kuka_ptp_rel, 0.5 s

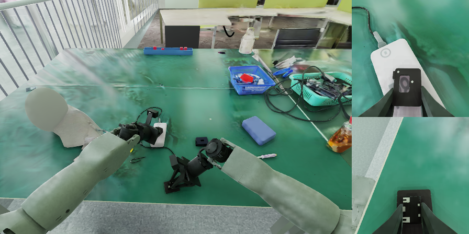R joints -36 -32 55 96 -11 -29 64, 490 68 23, -18 72 -66, 98 20 -5, 21. L joints 36 40 -45 -90 53 40 -3, 733 148 49, 68 -40 -62, -50 -86 0, 30. Torso joints -450. Base. Camera 155 61 624, 77 0 -64, -1 -100 0

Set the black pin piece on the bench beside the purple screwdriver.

R: PTP_REL {A1 0.12, A2 0.00, A3 0.00, A4 0.00, A5 0.00, A6 0.00, A7 0.00}
R: GRIP(0.0)
L: PTP_REL {A1 1.36, A2 0.80, A3 -2.23, A4 0.18, A5 1.80, A6 -1.24, A7 -0.66}
L: GRIP(0.0)
